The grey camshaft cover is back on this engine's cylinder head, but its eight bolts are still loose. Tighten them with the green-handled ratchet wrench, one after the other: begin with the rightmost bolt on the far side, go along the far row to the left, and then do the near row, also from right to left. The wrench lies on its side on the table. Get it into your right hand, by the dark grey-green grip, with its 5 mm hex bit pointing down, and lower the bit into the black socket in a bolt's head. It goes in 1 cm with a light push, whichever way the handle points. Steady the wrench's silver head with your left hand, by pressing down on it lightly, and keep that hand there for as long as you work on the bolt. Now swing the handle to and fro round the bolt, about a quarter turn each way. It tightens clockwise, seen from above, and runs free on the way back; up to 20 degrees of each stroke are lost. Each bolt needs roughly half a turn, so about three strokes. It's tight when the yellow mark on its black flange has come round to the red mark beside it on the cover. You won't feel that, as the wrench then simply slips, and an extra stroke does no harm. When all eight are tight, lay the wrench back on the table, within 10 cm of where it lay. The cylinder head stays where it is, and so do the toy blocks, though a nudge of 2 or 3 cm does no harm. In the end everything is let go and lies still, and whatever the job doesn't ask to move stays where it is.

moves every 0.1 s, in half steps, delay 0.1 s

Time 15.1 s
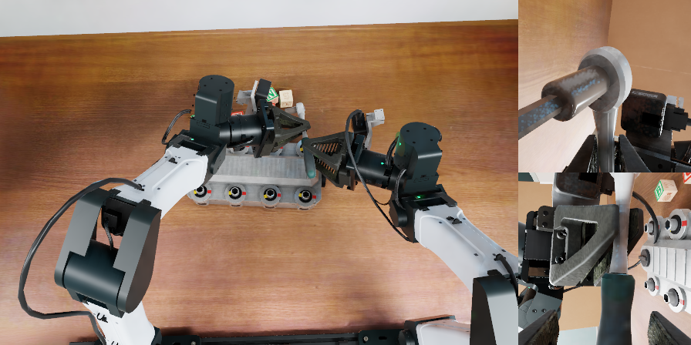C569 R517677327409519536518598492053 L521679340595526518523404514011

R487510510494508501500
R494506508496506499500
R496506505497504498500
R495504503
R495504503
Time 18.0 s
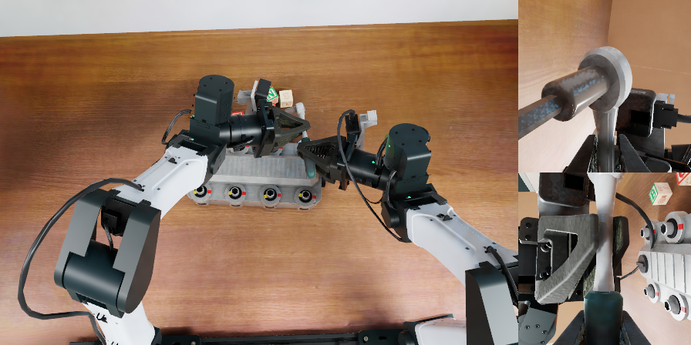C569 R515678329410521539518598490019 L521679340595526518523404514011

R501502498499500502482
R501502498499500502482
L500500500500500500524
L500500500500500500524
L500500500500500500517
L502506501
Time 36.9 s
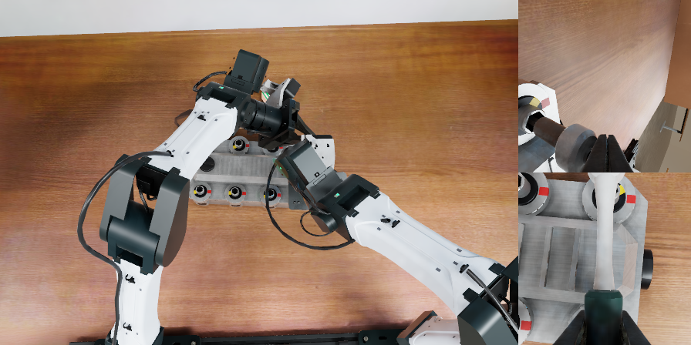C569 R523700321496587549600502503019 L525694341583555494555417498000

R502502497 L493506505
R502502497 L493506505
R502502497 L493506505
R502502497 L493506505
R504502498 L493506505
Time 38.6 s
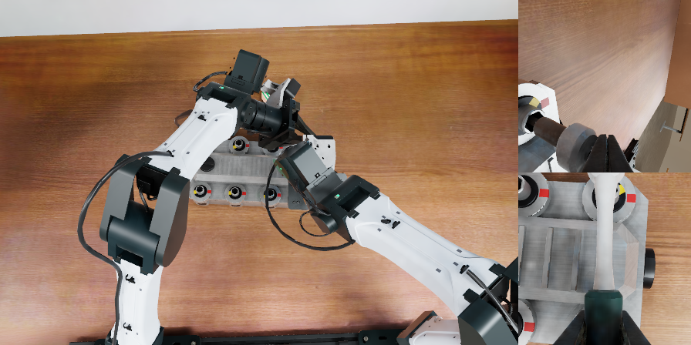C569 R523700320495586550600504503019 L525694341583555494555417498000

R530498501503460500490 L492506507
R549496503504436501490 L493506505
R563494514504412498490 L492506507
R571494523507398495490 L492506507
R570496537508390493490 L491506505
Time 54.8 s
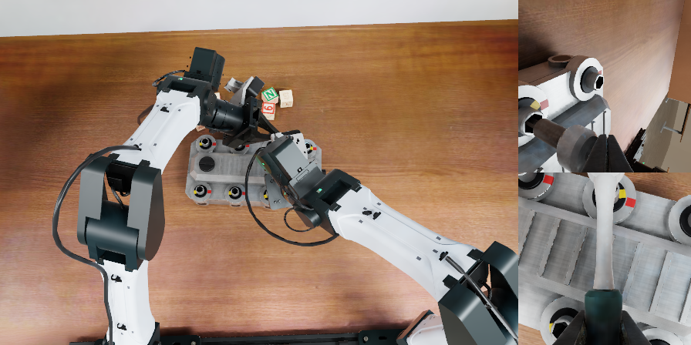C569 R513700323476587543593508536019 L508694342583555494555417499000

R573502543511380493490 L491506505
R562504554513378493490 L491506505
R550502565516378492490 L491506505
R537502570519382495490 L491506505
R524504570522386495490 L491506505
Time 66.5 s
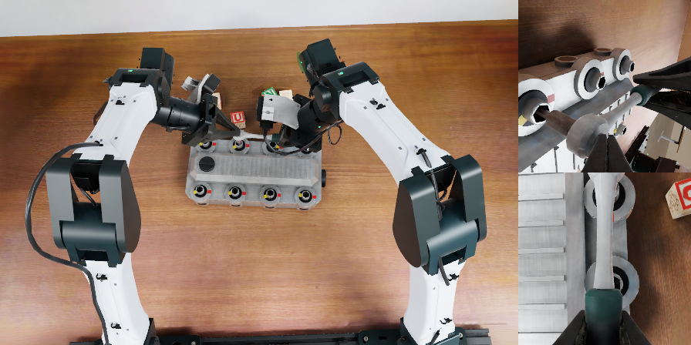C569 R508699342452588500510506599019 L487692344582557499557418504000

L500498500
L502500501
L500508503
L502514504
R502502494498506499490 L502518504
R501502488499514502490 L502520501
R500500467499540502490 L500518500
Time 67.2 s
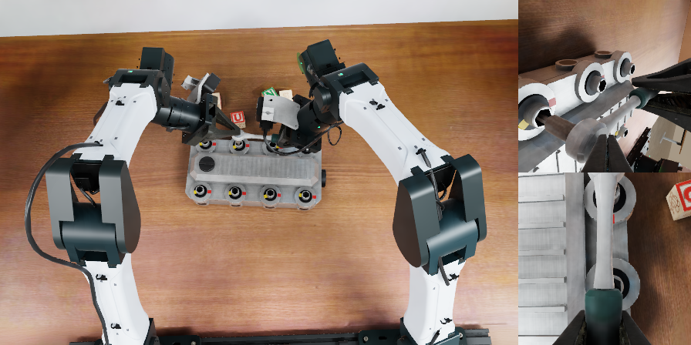C569 R508700342450587500511507599019 L487693344582557500557418503000

R495492448502564501490 L500514500
R482486432500590497490 L502512501
R471484426494604495490 L502512501
R457484428492614497490 L502512501
R446486432493616499490 L502512501
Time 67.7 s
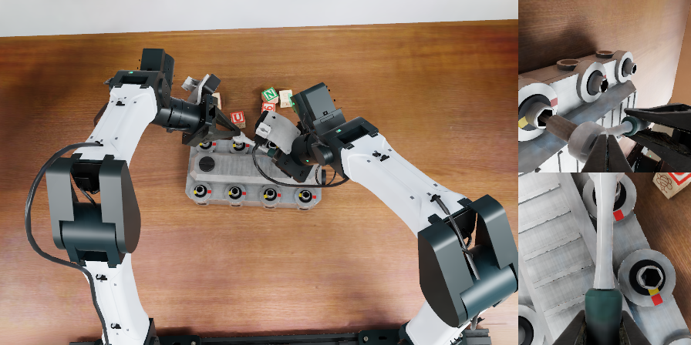C569 R504700331457586527557502582019 L487693344582557500557418502000

R438490443494618501490 L500512500
R432494451498618503490 L500512500
R429494467498612506490 L500512500
R428494484498608506490 L500510500
R447494494499582507490 L500510500
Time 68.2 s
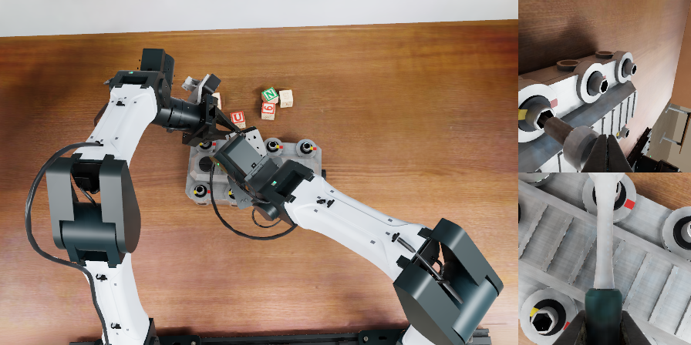C569 R491699323489588546597498526019 L487693344583556500556417503000

R463496502503558510490 L500510500
R487498500504528508490 L497510500
R501496498505508504490 L497510500
R527496501506472499490 L496508502
R550496501507444501490 L496508499
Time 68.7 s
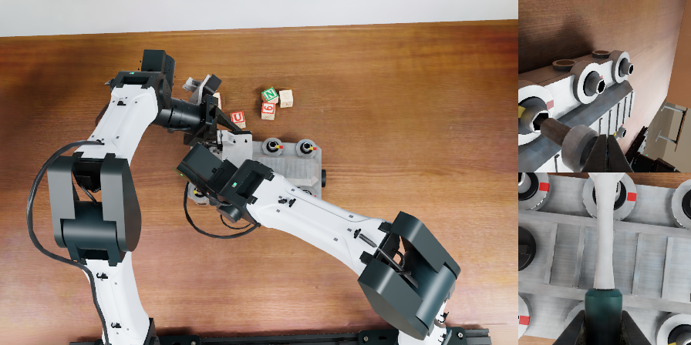C569 R488700322494587549600503508019 L488693344584555499555416503000

R567490509504414498490 L494508501
R575488521502398494490 L496508502
R575488534505388491490 L497508500
R572490544507384491490 L497508500
R562494554511382493490 L494508501
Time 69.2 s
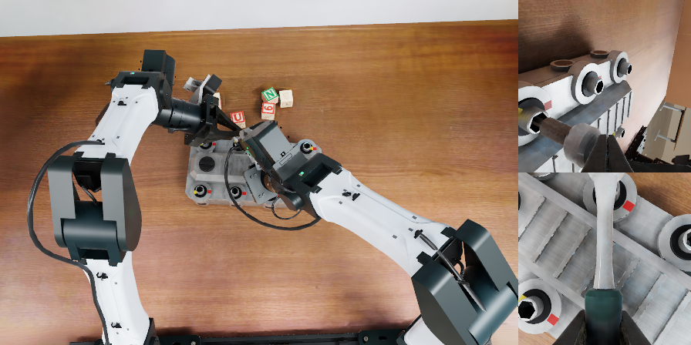C569 R502700328461587530574510567019 L488693344584554499554416503000

R553494562512382494490 L496508499
R534492570515386494490 L496508499
R523492571517390495490 L496508499
R509494556518416496490 L496508499
R501496541520440498490 L496508499
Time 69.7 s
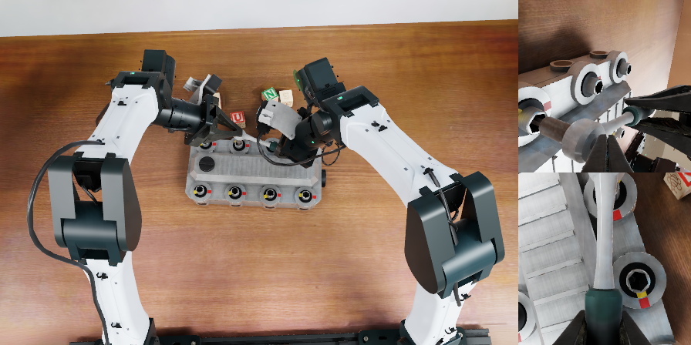C569 R508700339450587502525512596019 L488693344584554499554416503000

R501496518517470498490 L496508499
R500494503512490497490 L496508499
R497494478508526499490 L496508499
R495492455506556499490 L496508499
R481488437501584496490 L496508499
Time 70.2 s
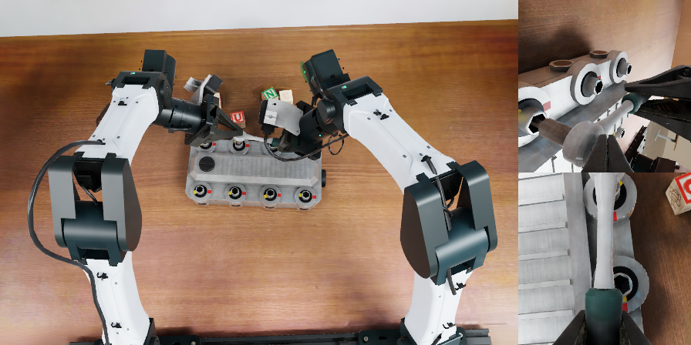C569 R508701337448585512529505596019 L489693344584554499554416503000

R469484430497602495490 L496508499
R456484430495612496490 L496508499
R448486434494616498490 L496508499
R438490443494618501490 L496506499
R432494451496618505490 L497506500
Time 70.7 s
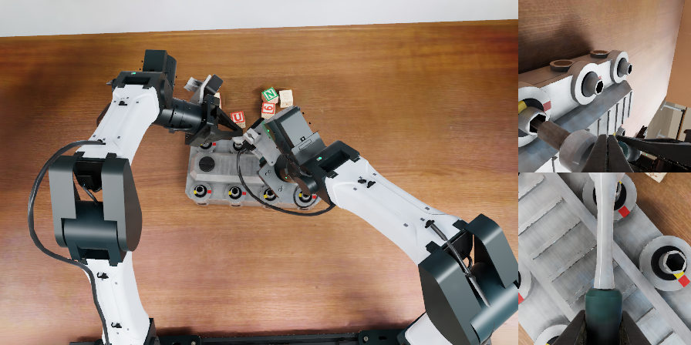C569 R500700326470587538579500562019 L489693344584554499554416503000

R431494468498612506490 L498506499
R430494483499608507490 L498506499
R447494494499582507490 L497504500
R463496502503558510490 L497504500
R480496502501534508490 L497504500
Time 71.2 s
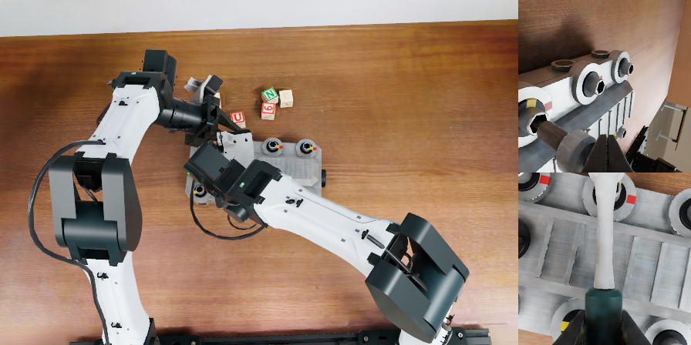C569 R488700322496588547600499510019 L489694344584555499555416502000

R492498501502520504490 L497504500
R496498502502512501490 L496504499
R499498502503508500490 L494504501
R500498500502506497490 L494504501
R502498501502506497490 L494504501
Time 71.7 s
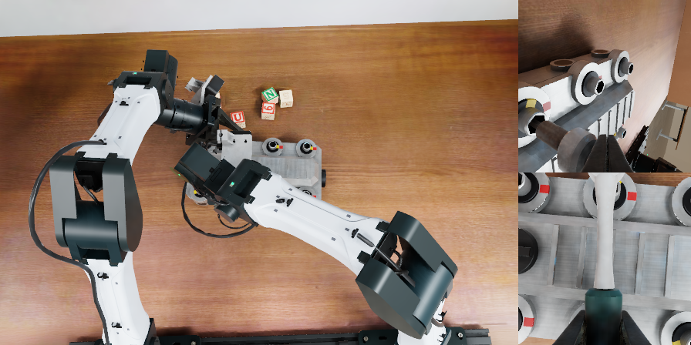C569 R487700322496588547600503502019 L489694344584555498555416502000

L494504501
L494504501
L494504501
R503496502 L494504501
R503498502 L494504501
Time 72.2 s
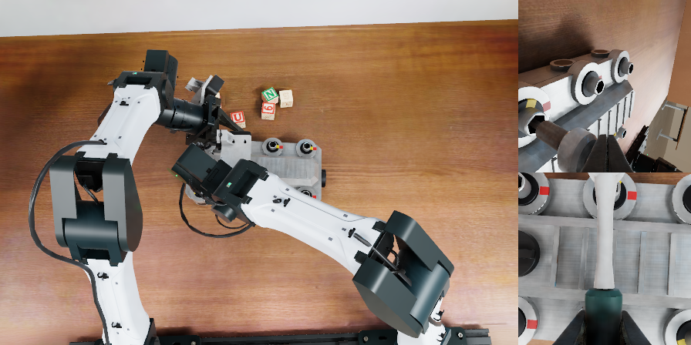C569 R486700322497588548600503500019 L489694344584555498555416502000

R503496502 L494504501
R503498502 L494504501
R502496504 L494504501
R503496502 L494504501
R503498502 L494504501
R502498501 L494504501
R503498502 L494504501
R502498501 L494504501
R502498501 L494504501
R502498501 L494504501
R502498501 L494504501
L494504501
L494504501
L494504501
R506498502503494500490 L494504501
R510498500503488500490 L494504501
R534500499503460500490 L494504501
R551496500503436502490 L494504501
R567492509498412503490 L494504501
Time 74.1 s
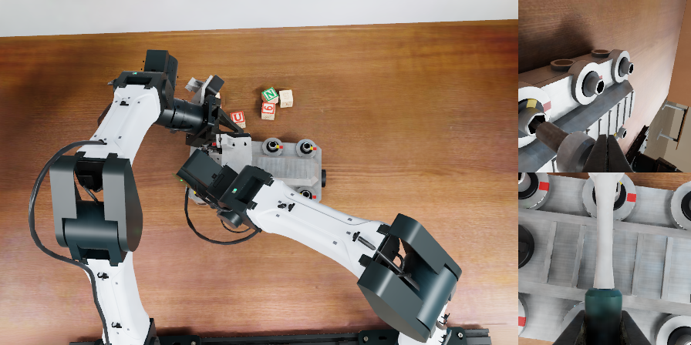C569 R490701322492586551599501516019 L489694344584555498555416502000

R575490521494398501490 L494504501
R575492534496388499490 L494504501
R572496544500386500490 L494504501
R562500554502384501490 L494504501
R554500561503384502490 L494504501
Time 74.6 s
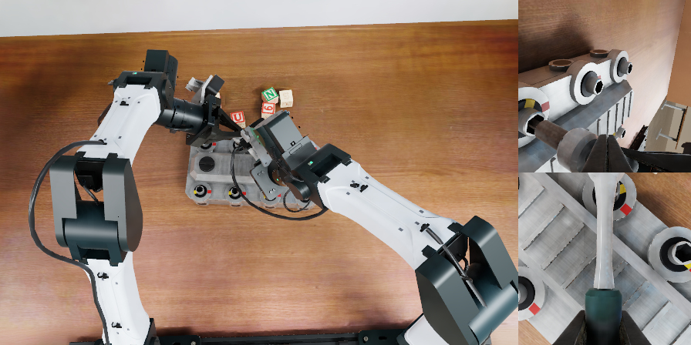C569 R503700329462588529568506573019 L489693344584554498554416502000

R535500568506388502490 L494506501
R522502569508392503490 L494506501
R511502554509418505490 L494506501
R502504540511442506490 L494506501
R498504516509472507490 L494506501
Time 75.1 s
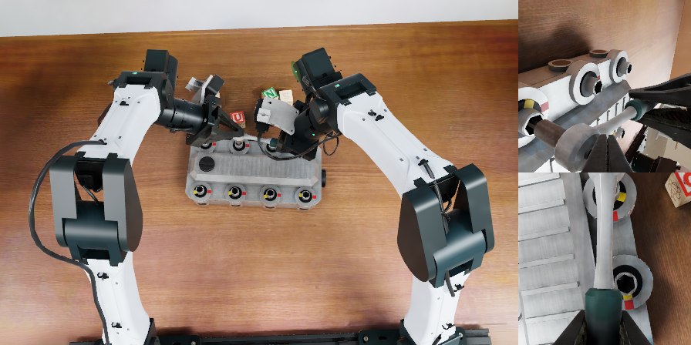C569 R508699340454589502518507598019 L489693344584554498554416502000

R497504500507494508490 L494506501
R495506473503528510490 L494506501
R493504451501558511490 L494506501
R481500434495588509490 L493506502
R469494427491604508490 L493506502
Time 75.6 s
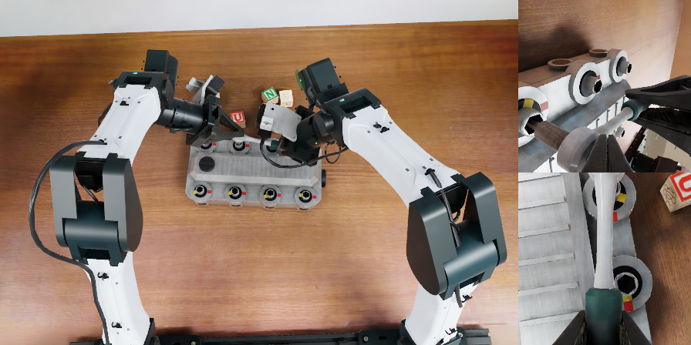C569 R507700336453587517533499594019 L489693344584554498554416502000

R457494428488614509490 L493506502
R448496431490618510490 L493504502
R436498442490620513490 L493504502
R432500451493620515490 L494504501
R431500468494614518490 L496504502
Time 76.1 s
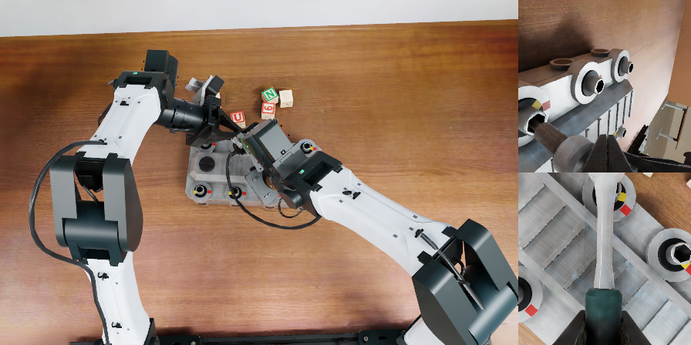C569 R497700325479587544586494551019 L489694344583555498555417502000

R428498484494608518490 L496502502
R445498495495584519490 L496502502
R462500500497562520490 L496502502
R479502501497538520490 L496502502
R488500503498524516490 L496502502
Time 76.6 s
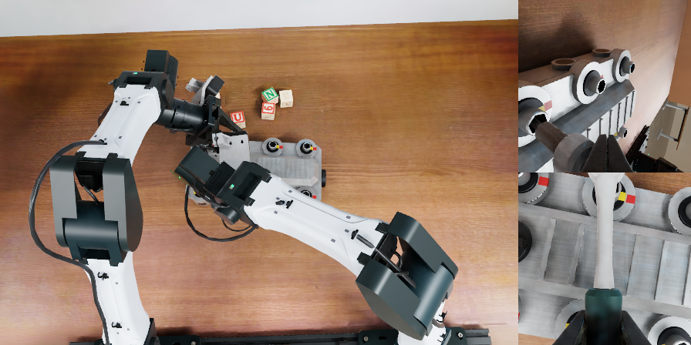C569 R487700322499587549600496508019 L489694344583555498555417502000

R493500502497516513490 L496502502
R495500503497512510490 L496502502
R495500503497510510490 L496502502
R496500502498510509490 L494502501
R497500500497508508490 L493502502
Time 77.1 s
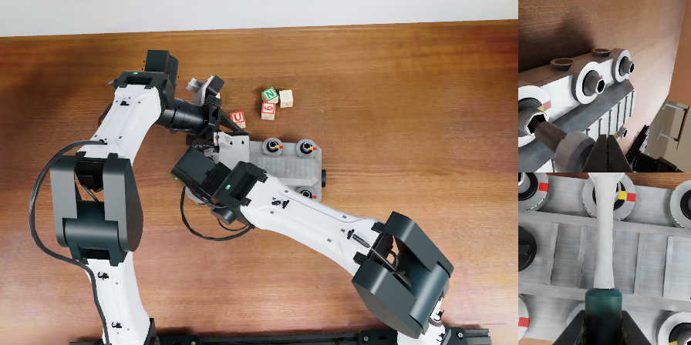C569 R487700322499587549600499504019 L489694344583555498555417502000

R497502500496506505490 L493502502
L493502502
L493502502
R504500498499492502490 L493492502
R510500497500484500490 L493482502
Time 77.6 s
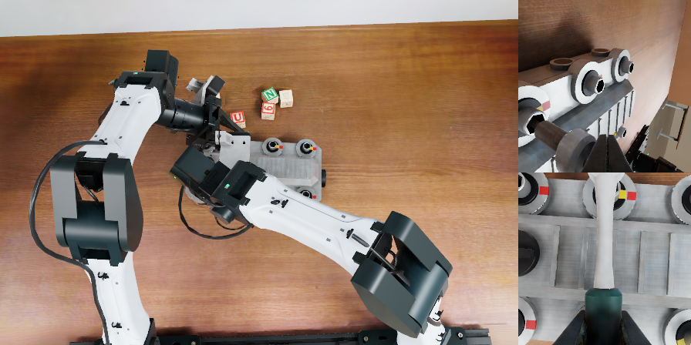C569 R486700322498587548600502501019 L489694344583555498555417502000

R531498499501458498490 L489452504
R552494502501434498490 L488422506
R567466509500412497490 L489396511510498497500
R573440517501400493490 L496372518516498490500
R572422529506394492490 L506374515518500484500
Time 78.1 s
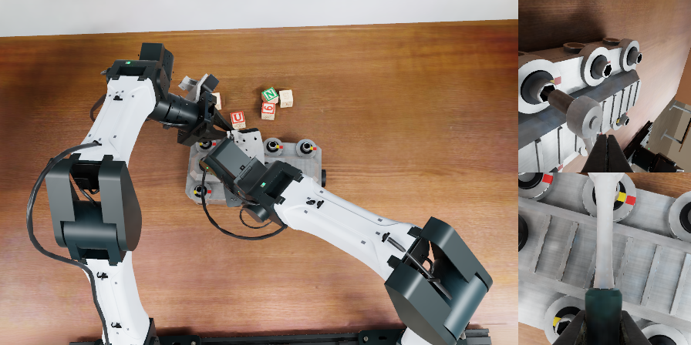C569 R494698323479589541594507533019 L485689342577563495563423509000

R567410538512392497490 L512382514519500479500
R550430547516388500490 L503404510517498478500
R513438548517380508490 L494418508517496478500
R468452551517374514490 L474424507517492475500
R442478551516372512490 L461424505517488472500
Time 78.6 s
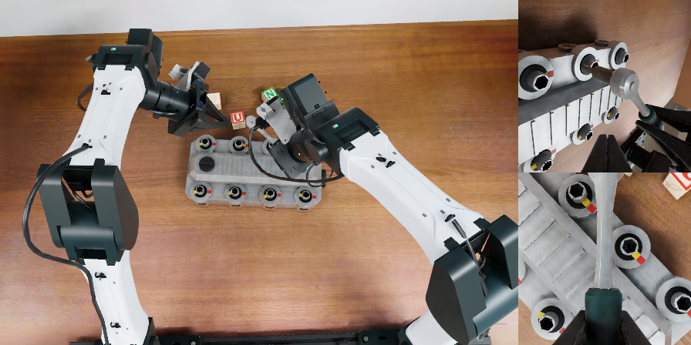C569 R509689334464591522564506577019 L481683345577563498563423509000

R414488552516376512490 L453426501516486470500
R398478555518384516490 L454424497518486468500
R402474547521410519490 L470424496519490469500
R414476534524434521490 L482428496521492470500
R441492510518456516490 L502446497522496472500
